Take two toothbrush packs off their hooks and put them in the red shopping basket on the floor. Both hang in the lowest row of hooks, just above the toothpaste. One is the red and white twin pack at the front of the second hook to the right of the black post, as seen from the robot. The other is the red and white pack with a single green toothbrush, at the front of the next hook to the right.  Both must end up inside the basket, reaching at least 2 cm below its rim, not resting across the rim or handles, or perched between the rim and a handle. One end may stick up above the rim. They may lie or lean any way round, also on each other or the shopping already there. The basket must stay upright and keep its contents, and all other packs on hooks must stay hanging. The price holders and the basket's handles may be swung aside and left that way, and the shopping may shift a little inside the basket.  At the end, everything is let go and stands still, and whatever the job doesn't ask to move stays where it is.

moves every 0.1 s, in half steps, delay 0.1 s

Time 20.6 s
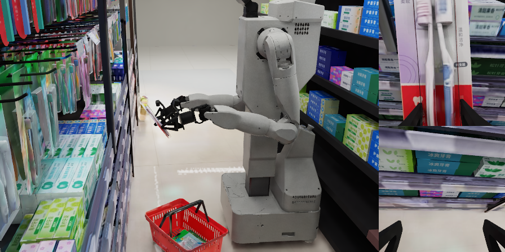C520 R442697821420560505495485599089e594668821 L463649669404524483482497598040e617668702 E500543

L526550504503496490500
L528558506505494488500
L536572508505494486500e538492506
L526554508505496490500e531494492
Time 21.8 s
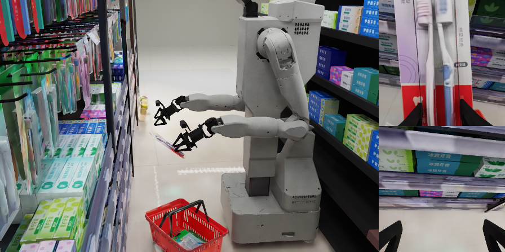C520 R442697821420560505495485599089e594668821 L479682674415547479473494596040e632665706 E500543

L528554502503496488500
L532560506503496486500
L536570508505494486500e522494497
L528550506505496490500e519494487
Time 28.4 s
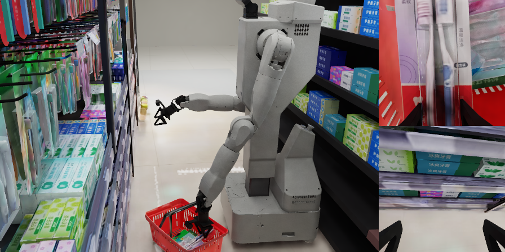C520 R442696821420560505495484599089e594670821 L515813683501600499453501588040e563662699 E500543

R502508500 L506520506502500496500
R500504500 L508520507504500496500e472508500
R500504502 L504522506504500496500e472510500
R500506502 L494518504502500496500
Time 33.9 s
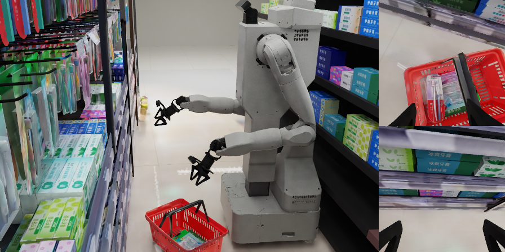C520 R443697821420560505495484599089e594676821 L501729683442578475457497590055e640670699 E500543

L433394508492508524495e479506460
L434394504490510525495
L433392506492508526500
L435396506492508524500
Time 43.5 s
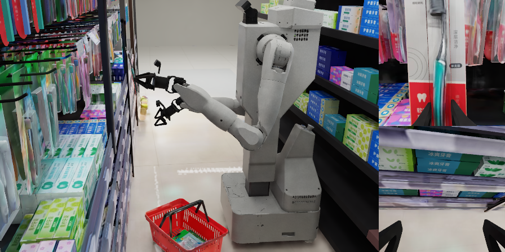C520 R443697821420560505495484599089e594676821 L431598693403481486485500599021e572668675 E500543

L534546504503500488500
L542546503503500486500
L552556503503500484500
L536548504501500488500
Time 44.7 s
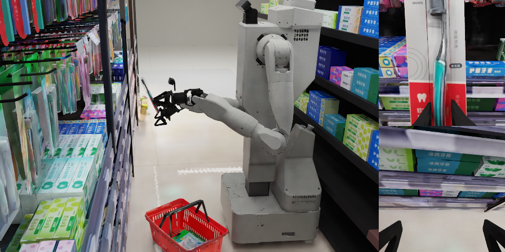C520 R443697821420560505495484599089e594676821 L454628693401508485485500599021e600673676 E500543

L528548496503500490500
L531554492503498488500
L539566491503498484500
L528552496501500488500
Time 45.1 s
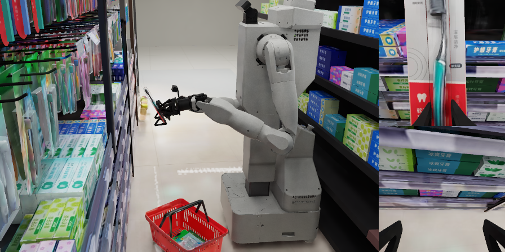C520 R443697821420560505495484599089e594676821 L460639692403516484484500599021e609673676 E500543

L526548496501500490500
L529552492503500488500
L537566488503500486500
L528552494503500488500
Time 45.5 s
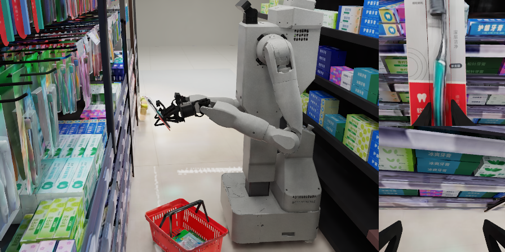C520 R443697821420560505495484599089e594676821 L465649690404524484483500599021e617672677 E500543

L526552494503500488500
L527556492503500488500
L535568488501498486500
L528552496501500490500
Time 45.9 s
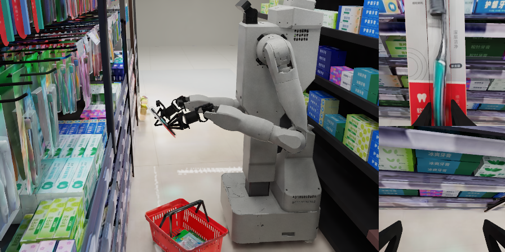C520 R443697821420560505495484599089e594676821 L471659689407532484482499598021e624671677 E500543

L526552494503500488500
L529558492503500488500
L535568488503500486500
L526554494501500488500
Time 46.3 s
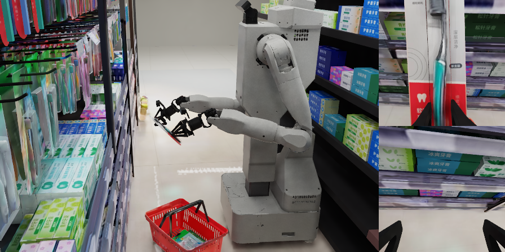C520 R443697821420560505495484599089e594676821 L476669688409539484482499598021e630670677 E500543

L527552492501500488500
L529556490503498488500
L535568488503498486500
L526552496503500488500
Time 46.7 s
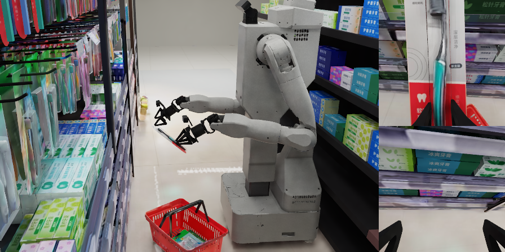C520 R443697821420560505495484599089e594676821 L482680686413547484481499598021e635668677 E500543

L526552494503500488500
L529558490503500488500
L535566488503500486500
L528554494501500488500
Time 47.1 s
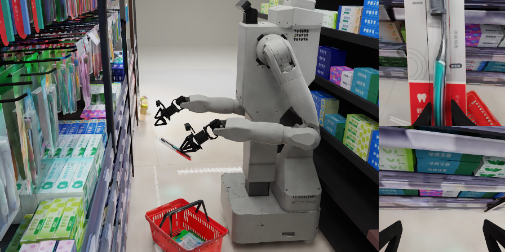C520 R443697821420560505495484599089e594676821 L487691684417554485481499598021e639667677 E500543

L526550494501500488500
L529558490503498488500
L535568490503498486500
L529552492501500488500
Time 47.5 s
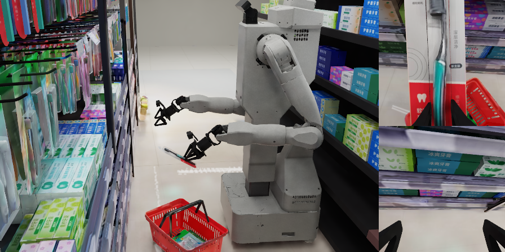C520 R443697821420560505495484599089e594676821 L492701683422560485480500598021e642666677 E500543

L526552494503500488500
L528556494503500488500
L535566490503500486500
L527552490503500490500
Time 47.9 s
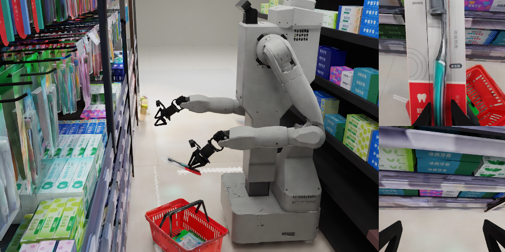C520 R443697821420560505495484599089e594676821 L498712682427567485480500598021e645665677 E500543

L529552490503500488500
L531558490503498486500
L535566490503498486500
L524548494501500490500e503496488
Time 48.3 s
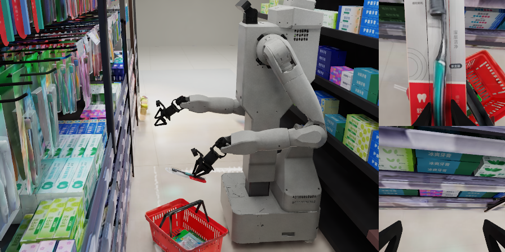C520 R443697821420560505495484599089e594676821 L503723680433573486479500598021e646664677 E500543

L527550492501500488500e503496484
L531558488503500488500
L535566486503500486500
L525550492501500490500
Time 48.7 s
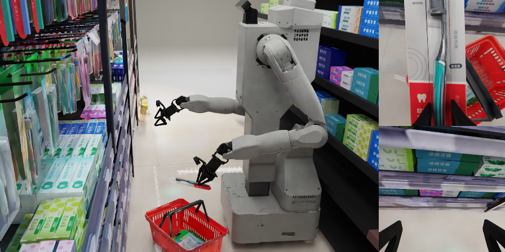C520 R443697821420560505495484599089e594676821 L509734678439578487479500598021e647663675 E500543

L525546492501498490500
L529556492503498488500
L533566492503500486500
L525550492503500488500
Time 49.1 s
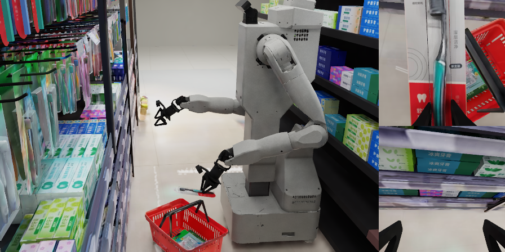C520 R443697821420560505495484599089e594676821 L515744676445583487478501598021e647663675 E500543

L518540495503500490500
L514536497503500492500
L514536495503500492500
L516534493501500492500
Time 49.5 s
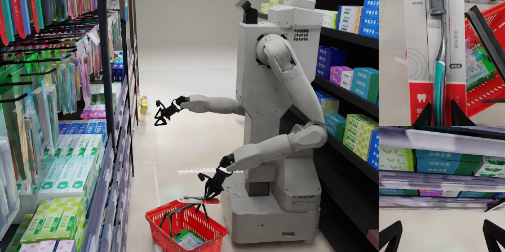C520 R443697821420560505495484599089e594676821 L519753675451586488478501597021e646663675 E500543

L512526497
L504516498502500498500e493500485
L502514498502500498500e493500485
L500512494500500498500
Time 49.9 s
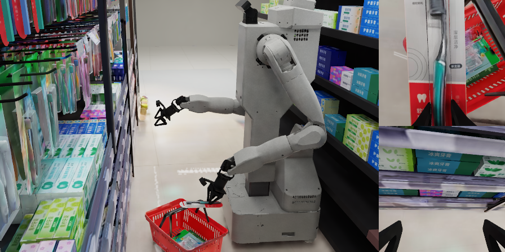C520 R443697821420560505495484599089e594676821 L523758676455589490478500598021e645664674 E500543

L502512494
L502512496500500498500
L504514496500500496500
L502512496
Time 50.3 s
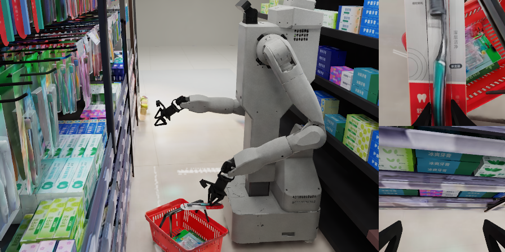C520 R443697821420560505495484599089e594676821 L524760675456589490478500597021e645663674 E500543

L498506496
hold
hold
hold
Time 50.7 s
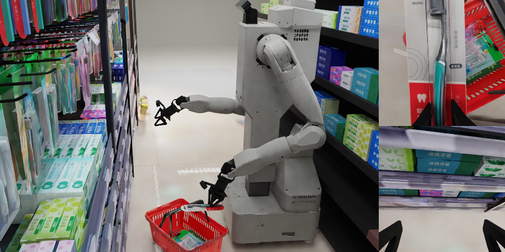C520 R443697821420560505495484599089e594676821 L524761674457590490477500597021e644664673 E500543

hold
hold
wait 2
L495530512502496494500
L489558521503494486500
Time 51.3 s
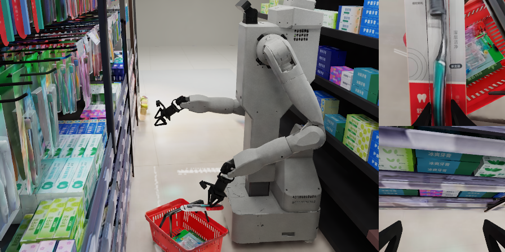C520 R443697821420560505495484599089e594676821 L523761674457589489477501597021e644664673 E500543

L485550519503496488500
L478548529505496490500
L480558525505496488500
L487574521505496482500e433526518
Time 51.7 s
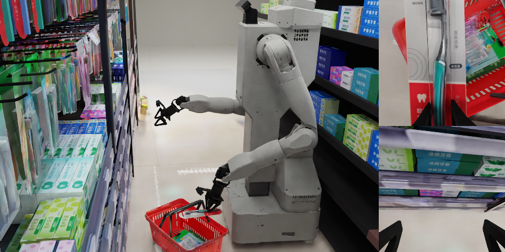C520 R443697821420560505495484599089e594676821 L522772677466593490475502597021e635668678 E500543

L485544517505498490500e454516505
L483544511503498490500
L485558507503498486500
L489576511503500482500
